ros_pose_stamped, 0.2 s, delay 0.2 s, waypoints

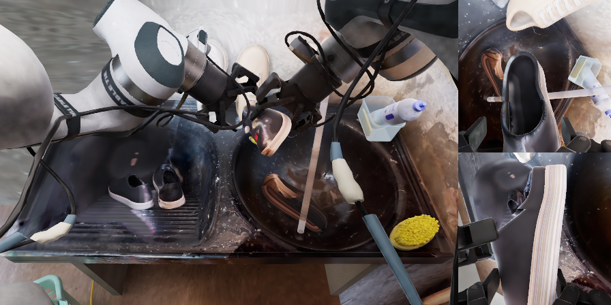R 435 -85 235, -13 62 -77, -16 -78 -61, 69. L 479 -51 223, 12 -67 -73, 46 -62 64, 89. Camera -2 7 707, 61 -2 -79, -1 -100 2
right_pose: {position: {x: 0.4346, y: -0.0846, z: 0.2347}, orientation: {x: -0.940, y: 0.053, z: 0.087, w: 0.327}}
right_gripper: {position: 0.0687}
left_pose: {position: {x: 0.4793, y: -0.0507, z: 0.2235}, orientation: {x: 0.899, y: 0.244, z: -0.034, w: 0.363}}
left_gripper: {position: 0.0886}

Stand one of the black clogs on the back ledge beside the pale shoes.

right_pose: {position: {x: 0.4342, y: -0.0845, z: 0.2341}, orientation: {x: -0.940, y: 0.058, z: 0.086, w: 0.324}}
right_gripper: {position: 0.0280}
left_pose: {position: {x: 0.4919, y: -0.0671, z: 0.2068}, orientation: {x: 0.900, y: 0.246, z: -0.030, w: 0.358}}
left_gripper: {position: 0.0888}
